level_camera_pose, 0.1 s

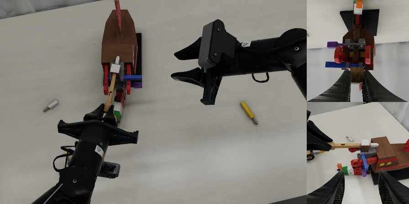R 54 613 292, -81 56 16, 17 -2 98, 40. L -104 715 229, 13 57 82, -99 1 15, 14. Camera 904, 0 94 33, 100 0 0
R513653323419556516517498598040 L474679307513557582401501515014

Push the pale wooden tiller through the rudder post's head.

L474679310513557581401500516000
